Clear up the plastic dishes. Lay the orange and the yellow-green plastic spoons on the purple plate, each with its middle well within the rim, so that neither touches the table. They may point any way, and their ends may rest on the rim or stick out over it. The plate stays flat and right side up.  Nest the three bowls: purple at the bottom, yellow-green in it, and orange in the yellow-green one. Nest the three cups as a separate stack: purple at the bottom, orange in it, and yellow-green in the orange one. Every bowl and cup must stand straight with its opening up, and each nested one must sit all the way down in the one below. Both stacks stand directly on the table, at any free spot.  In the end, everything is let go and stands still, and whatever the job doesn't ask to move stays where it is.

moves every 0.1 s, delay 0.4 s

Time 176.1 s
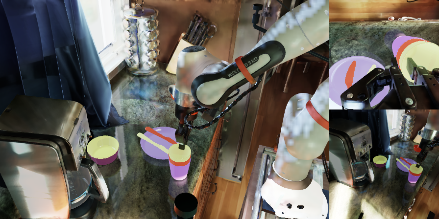C536 R514681443495599488463487408023e619561418

R508470554499502498511
R511475574499502498500
R513484587499502497500
R513492592498502496500
R512500593497502495500
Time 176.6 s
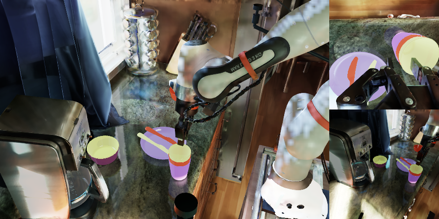C536 R514675446493599488462486408037e622562417

R510506594497503494500
R509510595497503494500
R509513596497502494500
R509515597496502494500
R509516597496503494500
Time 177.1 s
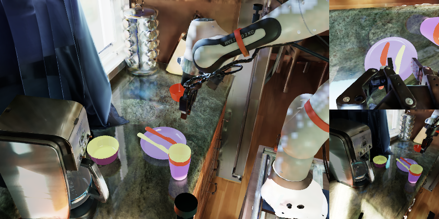C536 R517669472488598487460483410038e621562419

R508518596495503495500
R507519595495503495500
R506521595494503495500
R506522596494502496500
R506524596495502496500
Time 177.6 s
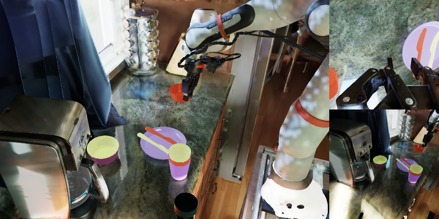C536 R521671504486598486456481412038e606560431

R507525597495502496500
R507527596495502496500
R506528595495501496500
R506527587495500496500
R505527578495500496500
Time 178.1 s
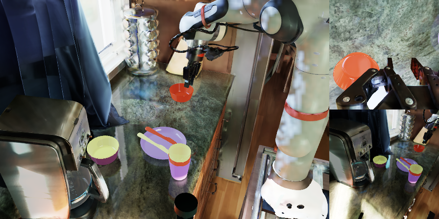C536 R525676539484597483451477416038e585566450

R502523560495499497500
R500520544496499497500
R499515527496499497500
R499511515497499497500
R499508508497499498500
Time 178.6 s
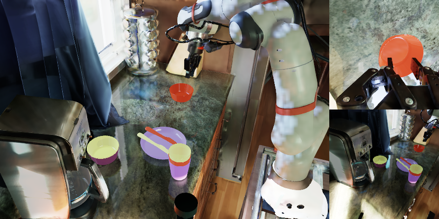C536 R528682568484597482448476418038e573579469

R500507505497499498500
R502507503496500498500
R503507503496500498500
R503507504497500498500
R501505505
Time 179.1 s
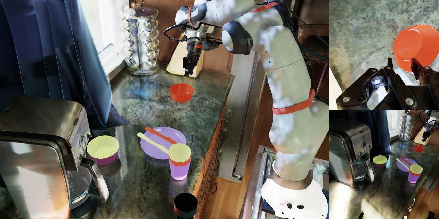C536 R528684576485597481448476418038e570587477

R500502504
R499499502
R499497500
R500497499
R501498498
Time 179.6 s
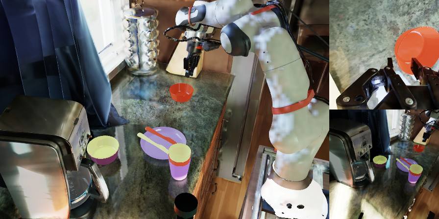C536 R529686576486597478448474418038e569590479

R502499498
R502499497
R502499497
R502499497
R502499497
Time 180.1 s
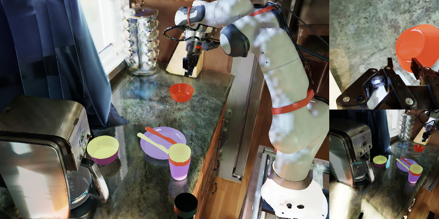C536 R528686577486597478449474418038e569591480

R502499497
R501499497
R501499497
R500499497
R500499497
R500499498
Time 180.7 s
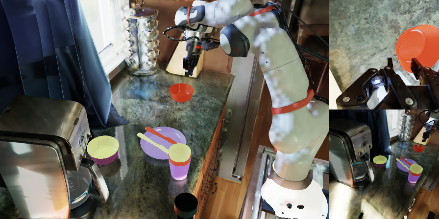C536 R528686578487597478448474419038e569591480

hold
hold
R498510498
R497520497
R495530495
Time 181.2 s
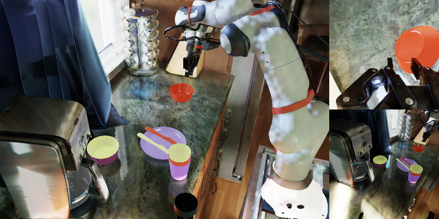C536 R528686577487597478448474419038e569590480

R494537497
R494533500
R495527503
R497518507503500501500
R497512509503500501500
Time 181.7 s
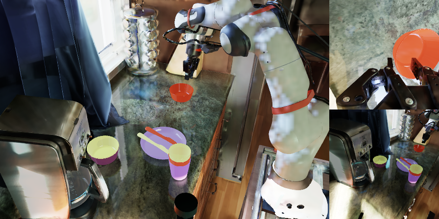C536 R528690574487596476448473419038e569590479

R497508510503500502500
R497507510503500502500
R497507510503500502500
R497507509502500502500
R497507507502499502462
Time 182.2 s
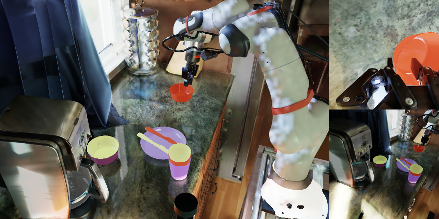C536 R527696572488596476448473419038e568590479

R497506506501499501462
R498505505501499501466
R499502503500499500477
R499500503500499500487
R500498503
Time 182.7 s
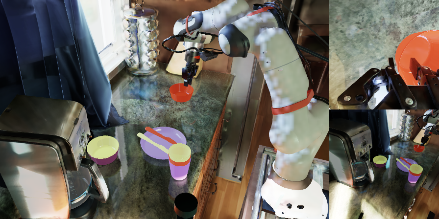C536 R527697573487597478447474419029e568591479

R500499503
R500499502
hold
hold
R501499498
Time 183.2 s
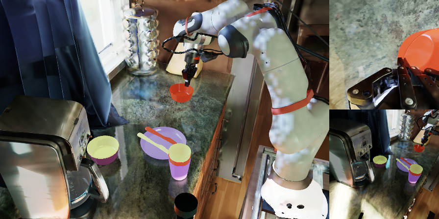C536 R527699574486597478448474418002e567591480

R501499498
R501499497
R501499497
R500499498
hold
